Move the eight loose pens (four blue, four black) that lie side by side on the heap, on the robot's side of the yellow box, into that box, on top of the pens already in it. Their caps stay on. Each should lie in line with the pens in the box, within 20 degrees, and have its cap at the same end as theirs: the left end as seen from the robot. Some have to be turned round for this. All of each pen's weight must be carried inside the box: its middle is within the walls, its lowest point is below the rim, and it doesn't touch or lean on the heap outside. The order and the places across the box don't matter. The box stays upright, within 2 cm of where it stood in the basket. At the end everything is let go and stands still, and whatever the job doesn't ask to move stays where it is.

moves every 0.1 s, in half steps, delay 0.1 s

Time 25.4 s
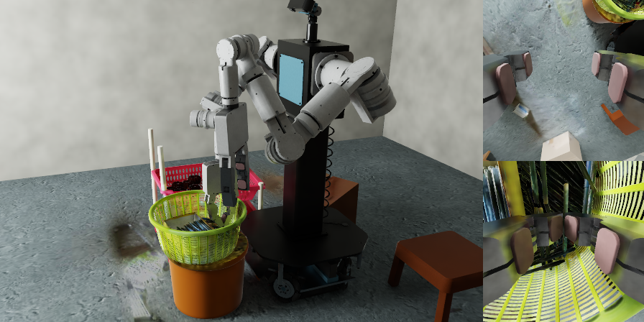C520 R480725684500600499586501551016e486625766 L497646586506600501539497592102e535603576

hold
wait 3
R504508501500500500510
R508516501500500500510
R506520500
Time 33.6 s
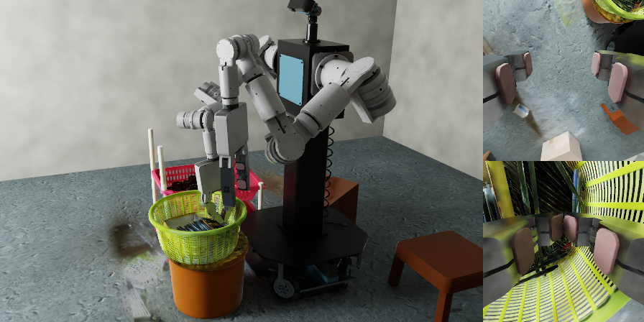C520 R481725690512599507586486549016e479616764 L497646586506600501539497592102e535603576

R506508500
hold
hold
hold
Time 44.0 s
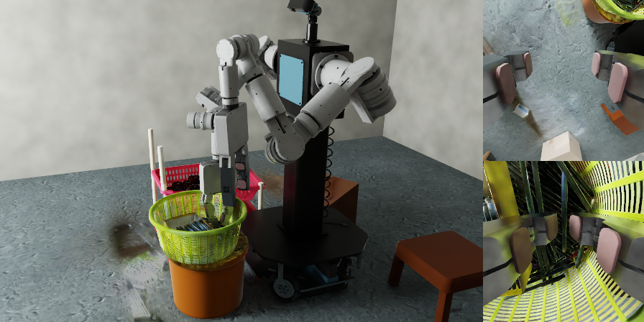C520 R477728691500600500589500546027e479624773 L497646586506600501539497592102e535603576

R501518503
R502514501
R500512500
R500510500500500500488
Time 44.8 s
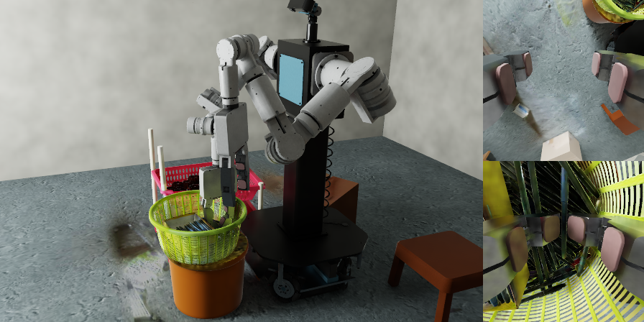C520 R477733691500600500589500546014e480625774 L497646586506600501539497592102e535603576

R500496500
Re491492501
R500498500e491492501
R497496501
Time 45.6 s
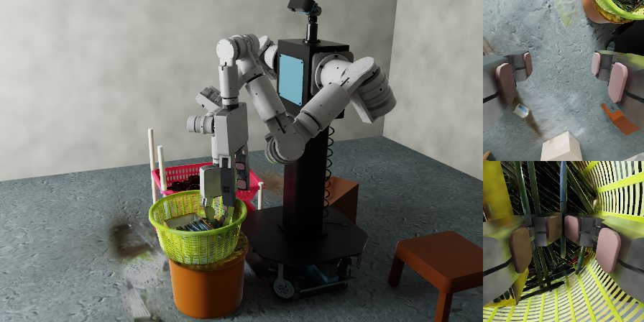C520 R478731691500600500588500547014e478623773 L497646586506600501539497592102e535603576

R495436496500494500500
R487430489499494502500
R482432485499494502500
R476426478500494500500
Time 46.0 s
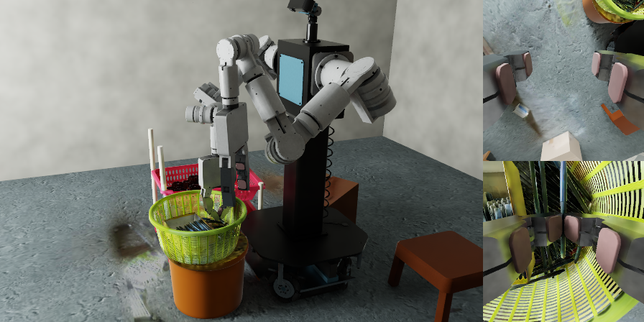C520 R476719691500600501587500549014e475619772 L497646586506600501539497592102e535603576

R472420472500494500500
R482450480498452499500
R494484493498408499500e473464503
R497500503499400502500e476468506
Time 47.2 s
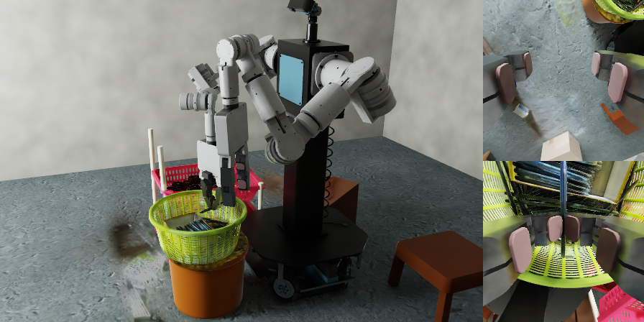C520 R472707687501600500428501569014e466601769 L497646586506600501539497592102e535603576

R497500501499402502500
R497500501499400502500
R497500501500400500500
R497498501502400501500
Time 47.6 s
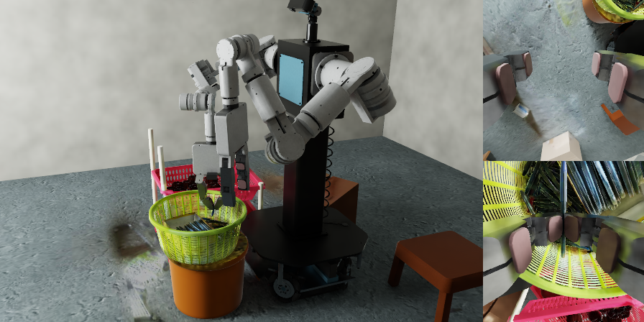C520 R472707687500600500400500498014e464597769 L497646586506600501539497592102e535603576

R500498500500400500500
R501500498500446500500
R497500501499490502500
hold
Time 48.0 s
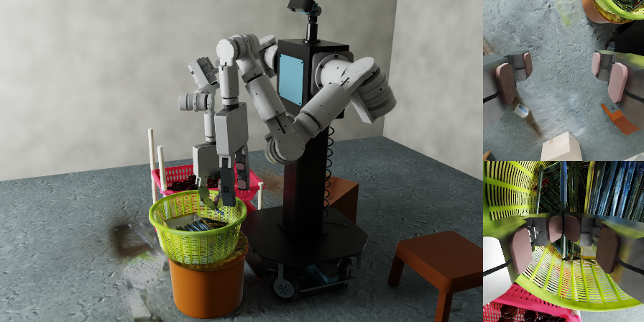C520 R472707687501600500415500447014e464595768 L497646586506600501539497592102e535603576

hold
hold
hold
R488504485e505500491
R457514450493502506500e517500478
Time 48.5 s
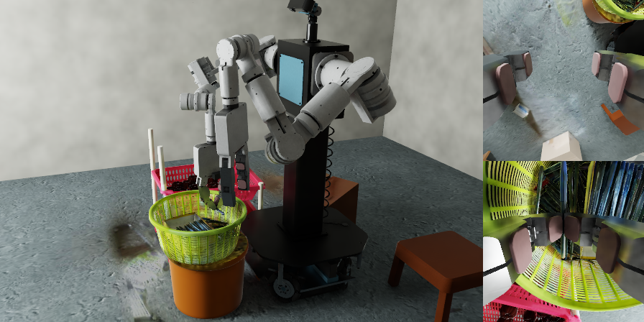C520 R472707687500600500415500447014e464595768 L497646586506600501539497592102e535603576

R424524418487504512500e527502467
R405534416488502515500e535502458
R409538430493500514500e541500453
R427534454495498513500e536498460
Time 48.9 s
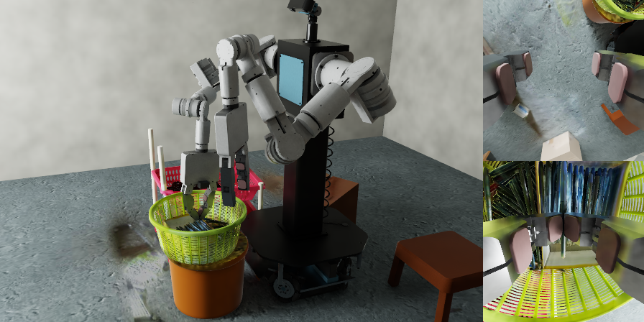C520 R454713671490599492415488449014e469595761 L497646586506600501539497592102e535603576

R458524476497498508500e522498476
R484510492e510500489
hold
hold
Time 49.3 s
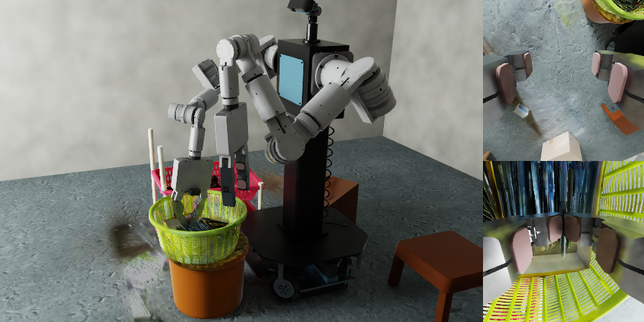C520 R445717667486598490416483449014e473595757 L497646586506600501539497592102e535603576

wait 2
R500508500
R500518500
R502514501500500500512
R502506501500500500512
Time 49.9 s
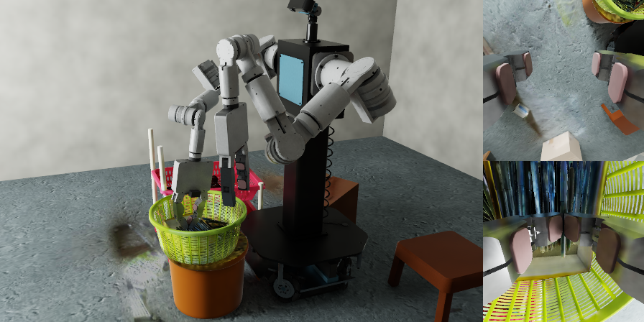C520 R446719667486598490416483448018e474595757 L497646586506600501539497592102e535603576

R500500500
hold
R500488500
R502478501
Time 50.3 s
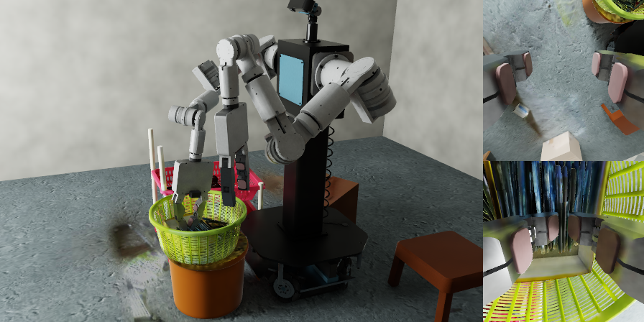C520 R446719666486598490416483448025e474595757 L497646586506600501539497592102e535603576

R508466507503494499491
R514460514505486498491e490500511
R527458525506480496500e480508525
R543458533505476493500
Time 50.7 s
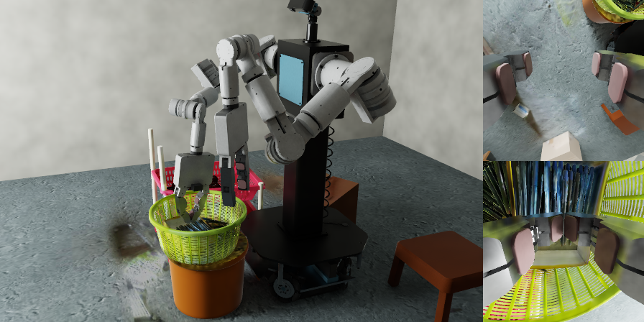C520 R449711669488599492420485442016e472594759 L497646586506600501539497592102e535603576

R549454546507472494500
R553452552507470494500
R553450552507468494500
R551450553507468494500
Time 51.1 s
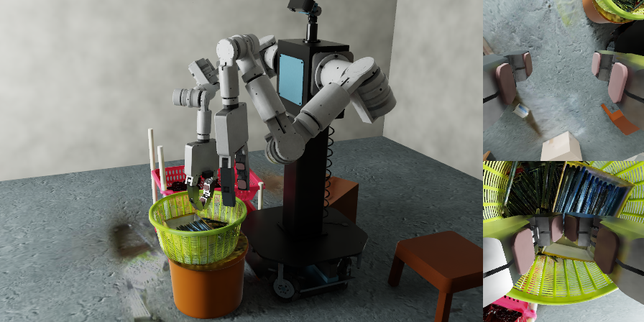C520 R461702678494600495434492425016e466595765 L497646586506600501539497592102e535603576

R553448552507468492500
R553450552509468493500
R530470528505444498500
R507492505500418500500
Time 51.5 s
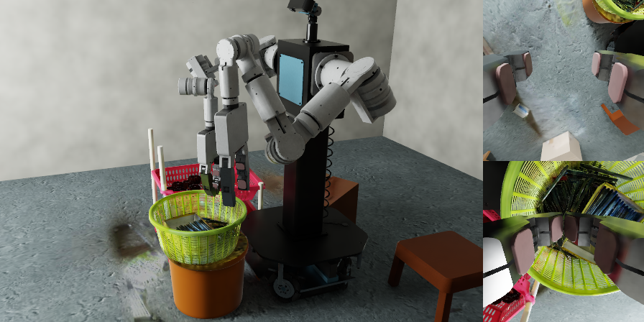C520 R472692689500600500458500409016e462592769 L497646586506600501539497592102e535603576

R497500501500412500500
R497500501500410500500
R497500501500410500500
R498500499500412500500
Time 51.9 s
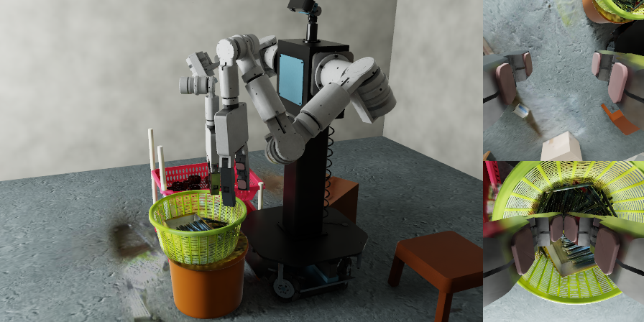C520 R472691689500600500526500403016e461589769 L497646586506600501539497592102e535603576

R498500499499452502500
R499500502499492502500
hold
hold
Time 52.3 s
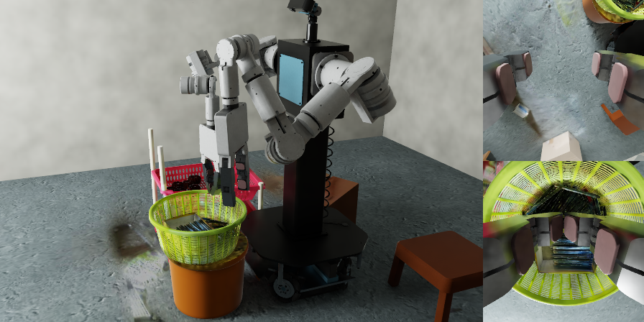C520 R472691689500600500553500415016e461588769 L497646586506600501539497592102e535603576

hold
R515530495501508496500e510510491
R547598483504526489500e531536473
R568646483507538486500e548554462
R557620491508530490500e542546468
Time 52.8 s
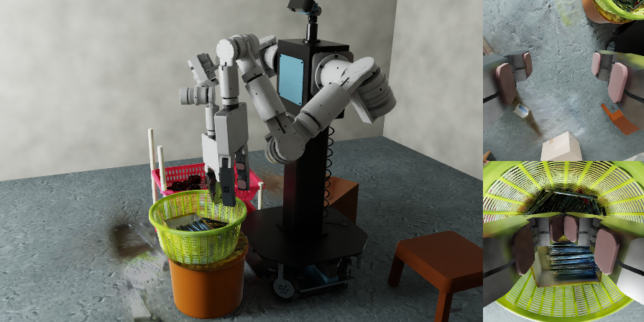C520 R477705687505600501541499409016e463591767 L497646586506600501539497592102e535603576

R528554500504512495500e520520486
R509510499
hold
hold
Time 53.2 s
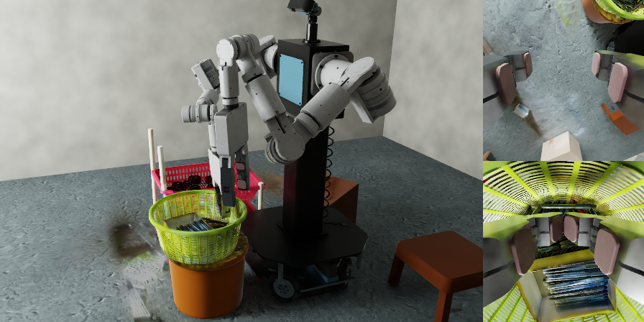C520 R483716686508600503532500405016e468597764 L497646586506600501539497592102e535603576

hold
R514534509e504522508
R540592525499500504500e514564520
R552602532e518572526
R535552520e512538513
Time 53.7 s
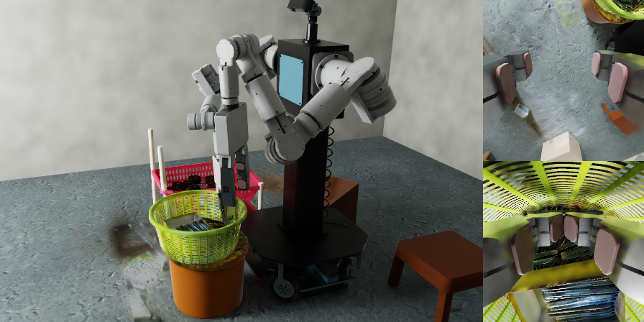C520 R488727689507600502532500405016e469603766 L497646586506600501539497592102e535603576

R509512503
hold
hold
hold
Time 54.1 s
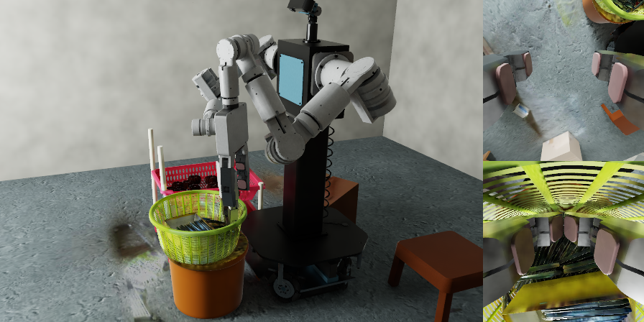C520 R489731690506600502532500405016e470607767 L497646586506600501539497592102e535603576

R491500497499500502500
R479500492498500506500
R485500494
R483500494499500504500
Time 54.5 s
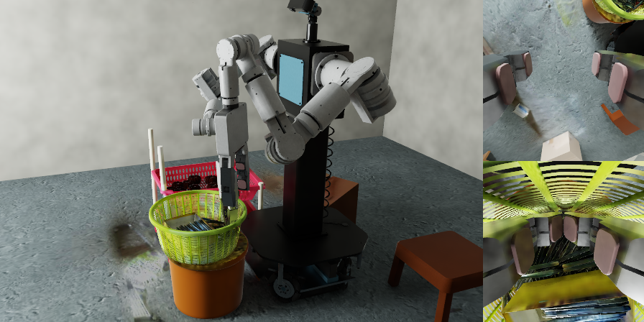C520 R489731690505600502532500405016e470607767 L497646586506600501539497592102e535603576

R476500491498500506500
R483500494
R496492499
R500484500e501506503
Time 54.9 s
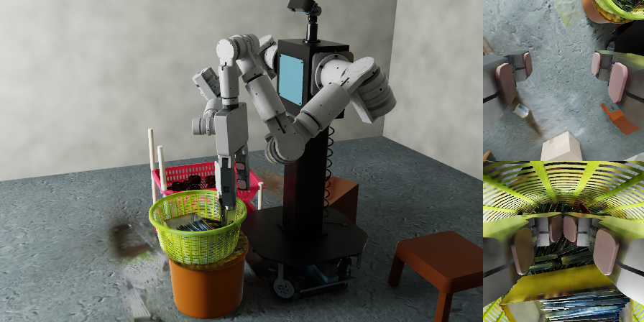C520 R485730688503600500532500405016e470606767 L497646586506600501539497592102e535603576

R509490503e502512507
R525498507499500502500
R526500510
R515506506
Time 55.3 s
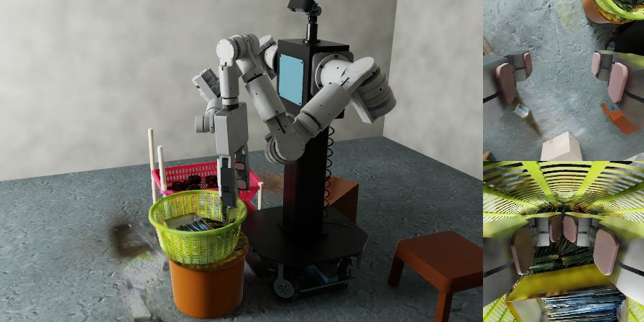C520 R488729689501600500532500405016e470607768 L497646586506600501539497592102e535603576

R504514501
R489512496
R477504494
R481500493e504508501
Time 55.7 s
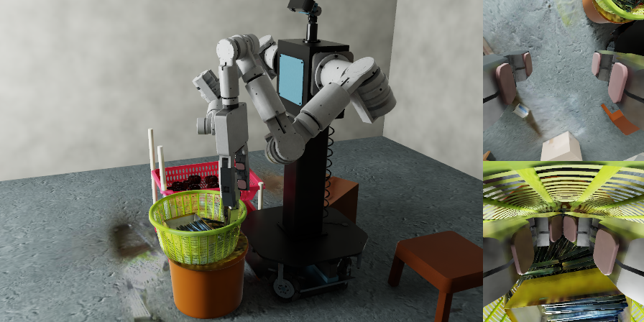C520 R488731689501600500532500405016e471608768 L497646586506600501539497592102e535603576

R481500493e504508501
R479502492
R481500493
R479500492
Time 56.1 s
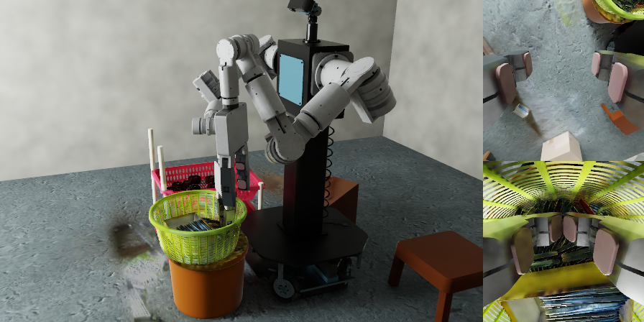C520 R484731688502600500532500405016e472609767 L497646586506600501539497592102e535603576

R476500491
R481500495
R491492497
R498484499
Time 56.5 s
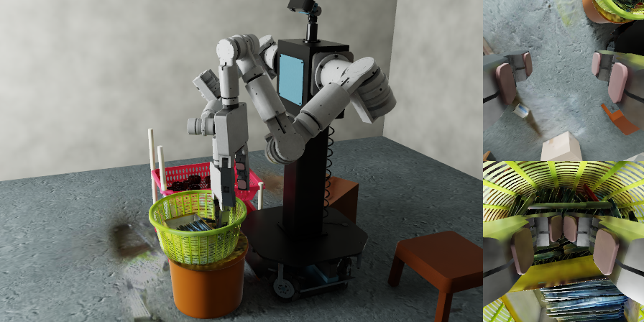C520 R479731687501600501532500405016e472607766 L497646586506600501539497592102e535603576

R489460494499486502500e493490502
R481440487499474502500e489478496
R477434483498472499500
R476434485500472500500
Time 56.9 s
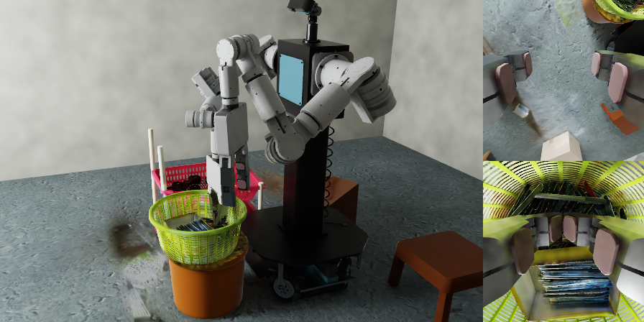C520 R477722685500600500544500410016e470604766 L497646586506600501539497592102e535603576

R485462490499484502500
R496490494
hold
hold
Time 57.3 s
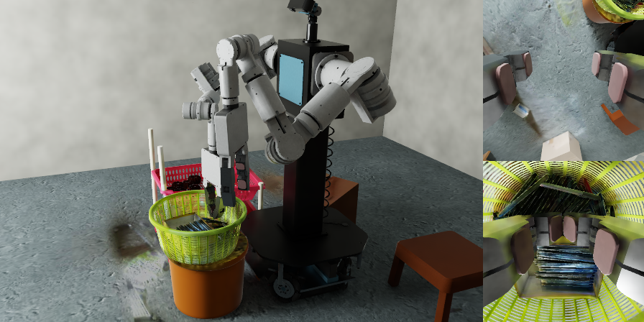C520 R474715683500600500553500415016e469600765 L497646586506600501539497592102e535603576

hold
R519516507501506496500e503510503
R563554526503520492500e510534508
R596578540506530489500e516550514
R582564537505522491500e515542512
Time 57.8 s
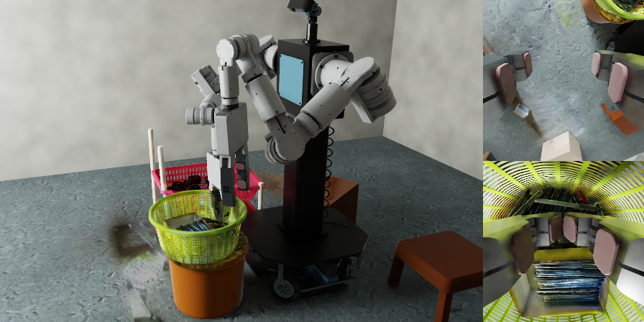C520 R482722687503600501543500410016e470604766 L497646586506600501539497592102e535603576

R539530516501508496500e508520507
R509506503
hold
hold
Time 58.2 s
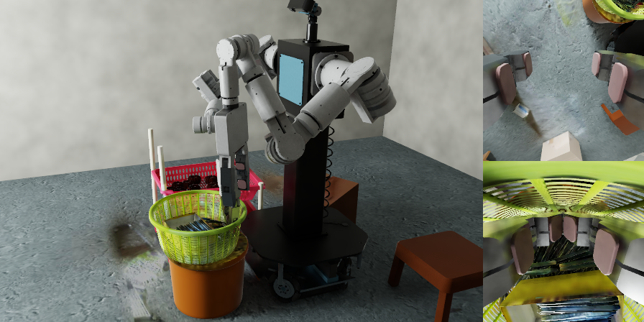C520 R490728690506600502537500407016e471608767 L497646586506600501539497592102e535603576

hold
R500510500
R500520500
R500518500
R501512503
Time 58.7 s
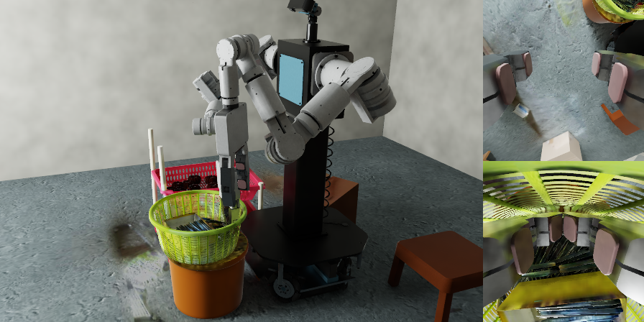C520 R490730690506600502537500407016e472609767 L497646586506600501539497592102e535603576

R490506498499492502500
R479502492498484506500
R483502494498488506500
R481500493498490506500
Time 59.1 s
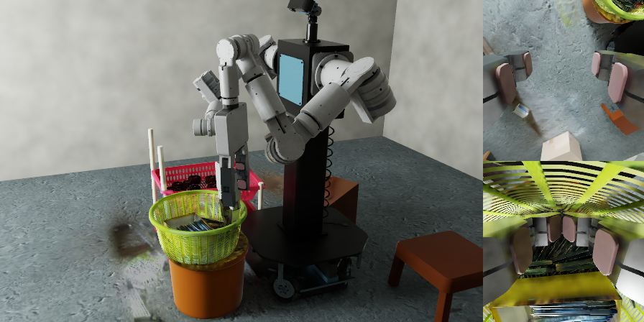C520 R489731689505600501543499410016e472609767 L497646586506600501539497592102e535603576

R475500493497484508500
R481500495498488506500e502510507
R494492500e502512507
R504482501
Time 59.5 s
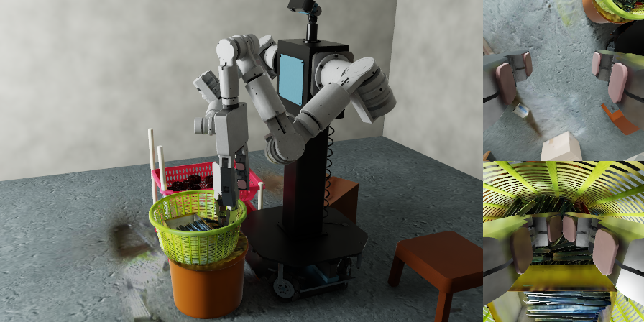C520 R485730687500600500550500413016e472609767 L497646586506600501539497592102e535603576

R484444498
R463410491
R471440491499546502500
R491482497499590502500
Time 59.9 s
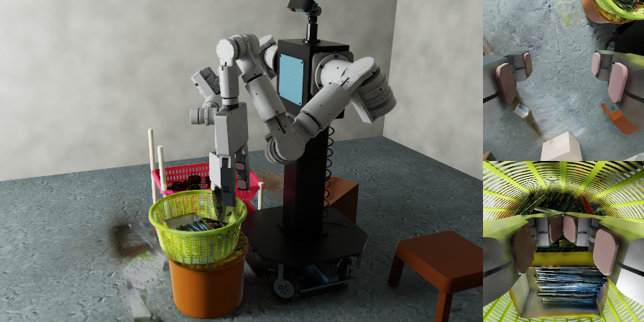C520 R481719687500600500543500410016e469605767 L497646586506600501539497592102e535603576

R502500501498600499500
R503500499498600499500
R502500501501600498500
R503500499501600498500
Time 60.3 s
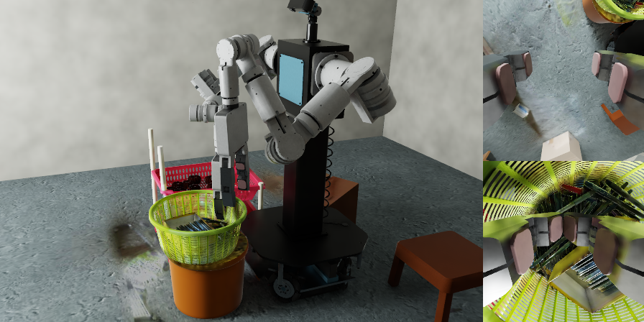C520 R480718687500600500469500405016e470608768 L497646586506600501539497592102e535603576

R503500499500600500500
R502502501500600500500
R503502499500554500500
R503500499500510500500
